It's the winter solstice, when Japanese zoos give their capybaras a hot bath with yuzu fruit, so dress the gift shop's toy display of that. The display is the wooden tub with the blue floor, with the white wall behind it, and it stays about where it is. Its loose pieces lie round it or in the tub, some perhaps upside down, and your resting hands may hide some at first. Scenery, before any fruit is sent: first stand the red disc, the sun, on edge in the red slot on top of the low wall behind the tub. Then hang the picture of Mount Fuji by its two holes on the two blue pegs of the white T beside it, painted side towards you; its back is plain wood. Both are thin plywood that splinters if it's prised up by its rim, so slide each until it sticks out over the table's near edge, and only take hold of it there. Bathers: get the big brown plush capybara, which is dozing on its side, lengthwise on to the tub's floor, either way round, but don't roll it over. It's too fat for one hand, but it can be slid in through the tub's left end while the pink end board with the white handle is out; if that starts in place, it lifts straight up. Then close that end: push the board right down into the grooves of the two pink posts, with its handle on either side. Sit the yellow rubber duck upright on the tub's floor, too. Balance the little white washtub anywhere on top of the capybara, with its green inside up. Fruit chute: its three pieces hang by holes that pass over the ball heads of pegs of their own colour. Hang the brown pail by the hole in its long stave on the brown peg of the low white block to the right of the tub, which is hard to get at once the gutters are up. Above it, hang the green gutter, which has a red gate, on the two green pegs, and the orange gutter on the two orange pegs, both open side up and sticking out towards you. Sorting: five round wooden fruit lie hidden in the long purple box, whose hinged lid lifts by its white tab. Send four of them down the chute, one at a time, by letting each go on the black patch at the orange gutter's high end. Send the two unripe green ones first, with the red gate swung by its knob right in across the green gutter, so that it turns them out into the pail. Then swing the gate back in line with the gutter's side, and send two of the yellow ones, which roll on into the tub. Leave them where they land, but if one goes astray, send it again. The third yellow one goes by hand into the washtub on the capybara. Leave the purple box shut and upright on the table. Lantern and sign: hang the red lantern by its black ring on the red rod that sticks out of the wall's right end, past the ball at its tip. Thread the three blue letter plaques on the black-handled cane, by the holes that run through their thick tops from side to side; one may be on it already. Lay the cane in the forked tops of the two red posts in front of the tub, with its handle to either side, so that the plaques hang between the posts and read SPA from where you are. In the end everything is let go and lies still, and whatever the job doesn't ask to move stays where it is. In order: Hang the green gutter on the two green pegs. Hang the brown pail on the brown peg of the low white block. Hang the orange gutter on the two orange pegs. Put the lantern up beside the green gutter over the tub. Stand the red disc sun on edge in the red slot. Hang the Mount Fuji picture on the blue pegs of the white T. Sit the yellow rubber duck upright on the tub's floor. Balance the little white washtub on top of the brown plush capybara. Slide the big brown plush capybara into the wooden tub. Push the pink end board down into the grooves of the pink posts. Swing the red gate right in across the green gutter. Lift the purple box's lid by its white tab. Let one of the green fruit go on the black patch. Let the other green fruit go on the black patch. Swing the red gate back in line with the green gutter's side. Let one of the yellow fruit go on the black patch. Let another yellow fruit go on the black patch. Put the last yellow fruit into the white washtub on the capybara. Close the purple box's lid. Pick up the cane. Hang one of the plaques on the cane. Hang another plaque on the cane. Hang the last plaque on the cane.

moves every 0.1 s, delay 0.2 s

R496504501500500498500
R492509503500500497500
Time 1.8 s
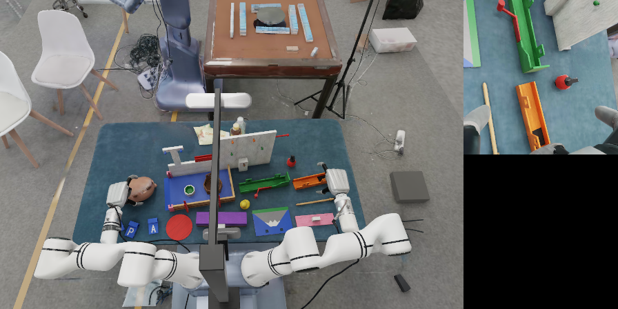C558 R593766379458578546505451587104e611696298 L397778371563564544474464590102e372706292

R483517506499500495460
R478524508498500492460
R478520507499499494460
R479520507499499494460
R478523509499500492471
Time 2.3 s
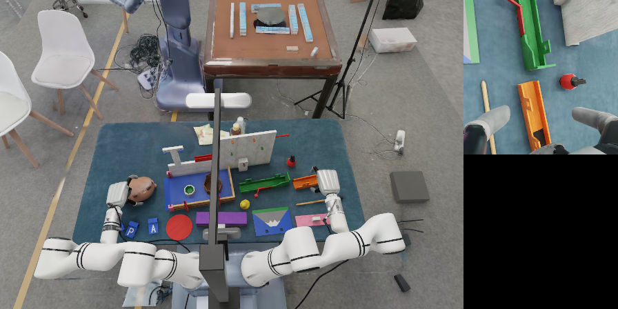C558 R585775382469584545498452588039e610705301 L397778371563564544474464590102e372706292

R476524509499500493495
R475524508498500493500
R476525508498500492500
R475524508499499493500
R477525509499500492500
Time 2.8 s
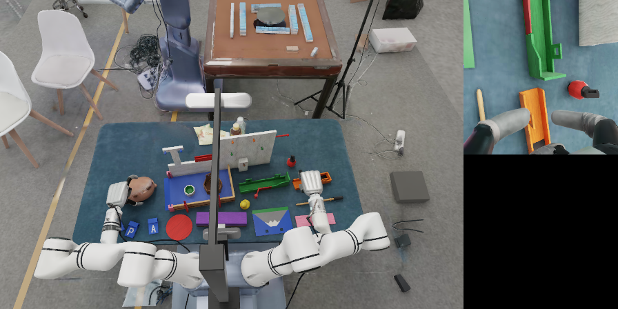C558 R573787385483589543490455589020e605718306 L397778371563564544474464590102e372706292

R477525510499500491500
R476523509499500492500
R477523508499500492500
R479522508499500493500
R481520507499500494500
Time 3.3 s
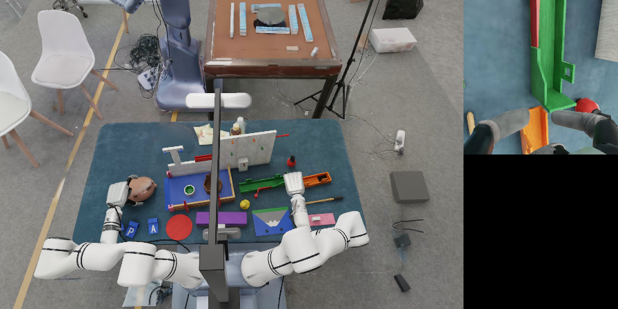C558 R563799389496591541483459589020e598730312 L397778371563564544474464590102e372706292

R486515506499500495500
R488512504500500496500
R491510504500500496500
R492509503499500497500
R494506503500500498500
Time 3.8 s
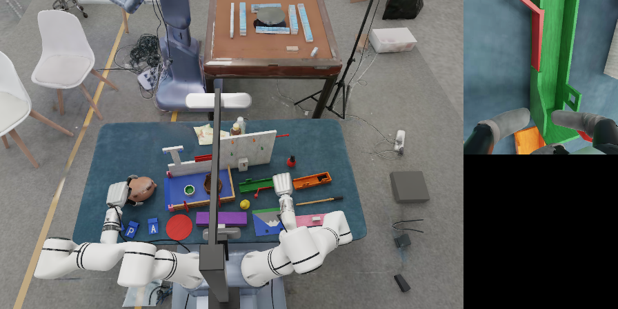C558 R556806392505591540479461590020e590738315 L397778371563564544474464590102e372706292

R494506502500500498500
R495506502500500497500
R495505502
R495505502499500498500
R497503501
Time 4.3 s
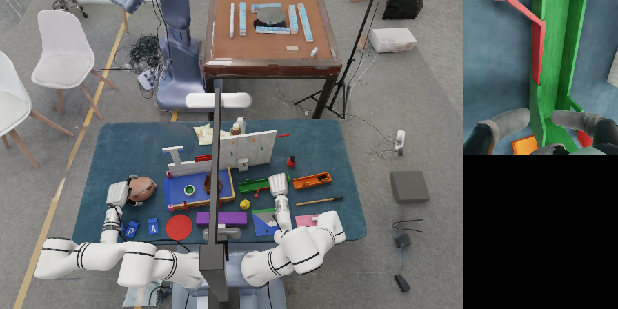C558 R553810393509591540478463590020e586741316 L397778371563564544474464590102e372706292

R498502501
hold
hold
hold
hold
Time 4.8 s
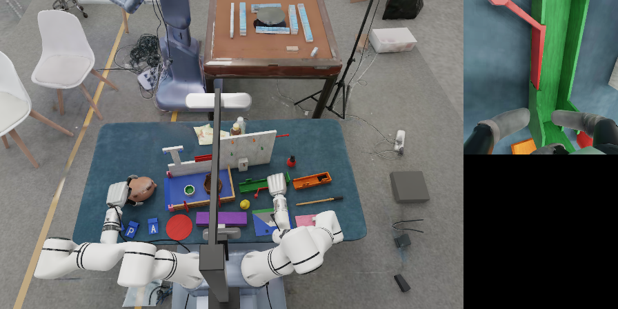C558 R553810393509591539477463590020e585742316 L397778371563564544474464590102e372706292

R500506501
R500512502
R500515502
R500514502
R500512502
R499510502
R499506501
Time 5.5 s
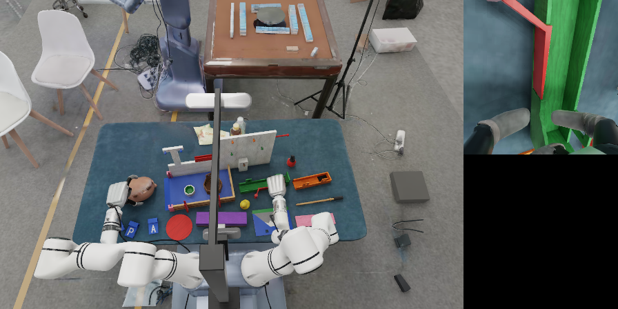C558 R553816394509591539478463590020e582745316 L397778371563564544474464590102e372706292

R499505500
R499506501
R499508501
R500507501
R500505501
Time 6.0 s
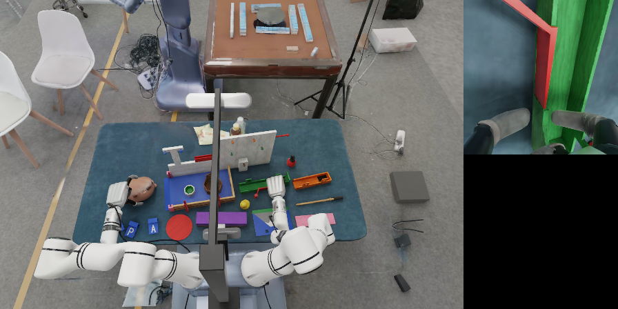C558 R553820395509591539478463590020e579747316 L397778371563564544474464590102e372706292

R499503500501499500480
R499501500501499500480
hold
hold
hold
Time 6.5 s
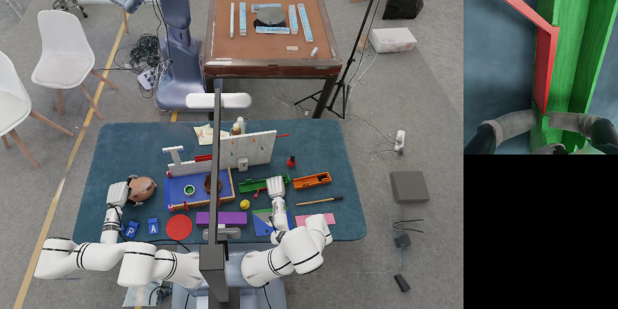C558 R553821395509591540477463590007e578747316 L397778371563564544474464590102e372706292

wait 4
R500496500
R500493500
R499484501
R498476502
R492470507500501500497
R486469511
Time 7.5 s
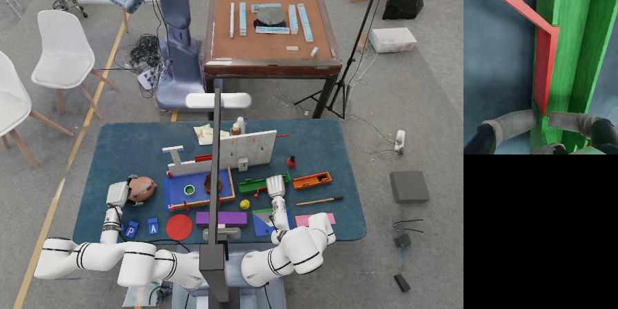C558 R552814395511591540476464590007e581744318 L397778371563564544474464590102e372706292

R477466517501501500497
R474466521501501498497
R468466523501501499497
R468466524501501498497
R470469521
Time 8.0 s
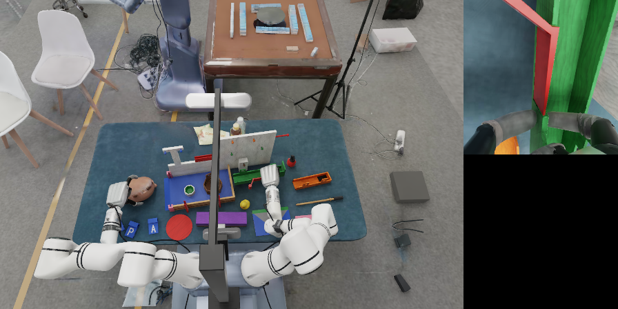C558 R543800403516590540476464590007e580740324 L397778371563564544474464590102e372706292

R473473518501500500497
R485485510
R493495503
hold
hold
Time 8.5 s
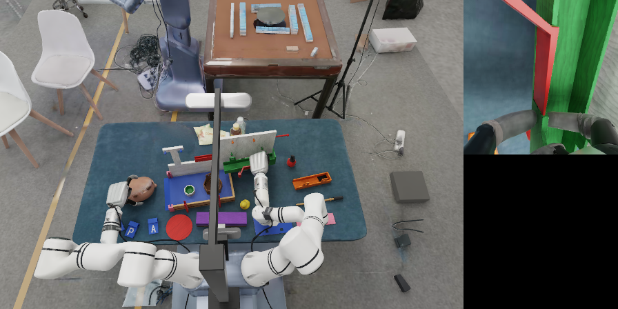C558 R533790410517590541476464590007e575737331 L397778371563564544474464590102e372706292

hold
R499499501
R499499503
R499499505
R499499507
R499499506
R499499506
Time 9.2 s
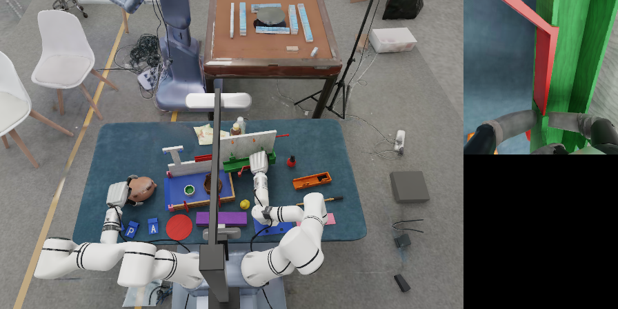C558 R533790411518590541476464590007e574737332 L397778371563564544474464590102e372706292

R498499507
R498499506
R498499506
R499500507
R499500505
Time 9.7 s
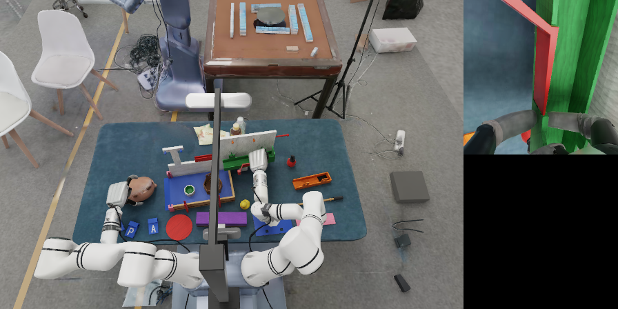C558 R533790415518590541476464590007e573736333 L397778371563564544474464590102e372706292

R499500505
R498499507
R498499505
R498500504
R499500505
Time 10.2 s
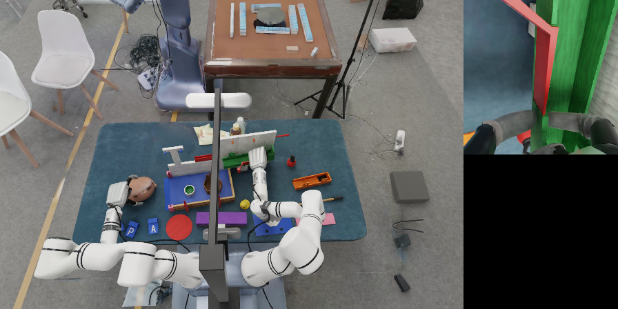C558 R532789417518590541476464590007e572736334 L397778371563564544474464590102e372706292

R498500504
R499500501
R499500500
hold
hold
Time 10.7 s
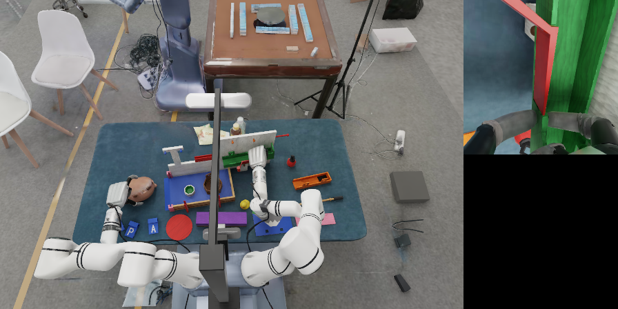C558 R532789418518590541476464590007e572736334 L397778371563564544474464590102e372706292

R499501500
R499501500501500501522
R499501500501500501522
R500500500500500500513
R501501500500500500506
R500500500500500500505
hold
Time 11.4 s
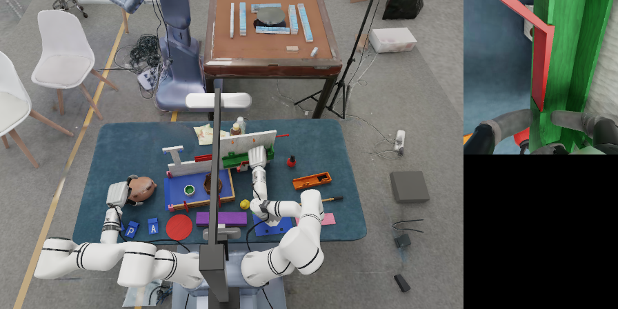C558 R532790418517589541476463590017e572736334 L397778371563564544474464590102e372706292

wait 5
R500495499
R499491498
R498481495
R496474492499500500500
R489478482497498503508
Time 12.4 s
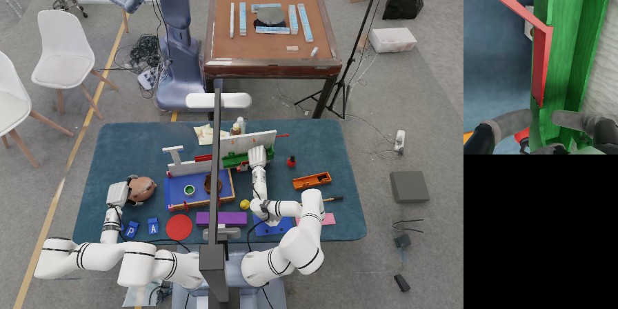C558 R531786417518590541476464590017e573735335 L397778371563564544474464590102e372706292

R484487474496497505508
R489495480496498503506
R490500480496498503500
R487503474495497504500
R482505468494496505500
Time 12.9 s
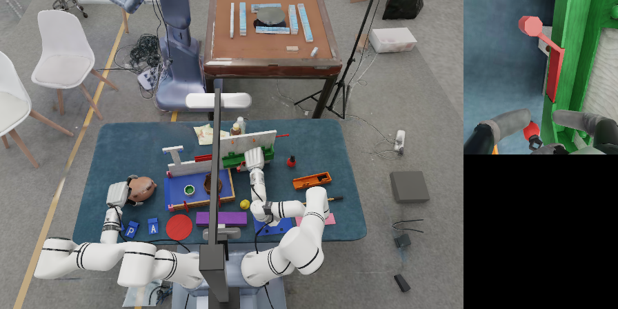C558 R525780405511593535474469591021e575733335 L397778371563564544474464590102e372706292

R482506469493496505500
R481506469493496505500
R482506471494496505500
R480508473493496506500
R478510475492495506500
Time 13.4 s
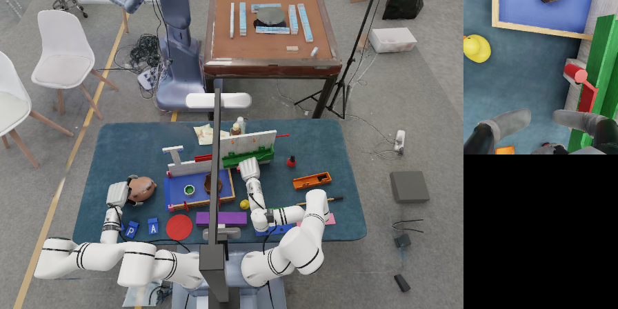C558 R516782391501597526470476592021e575735333 L397778371563564544474464590102e372706292

R481509481494496505500
R478512486493496506500
R473516488491495507500
R479512492493495505500
R479513498494495505500
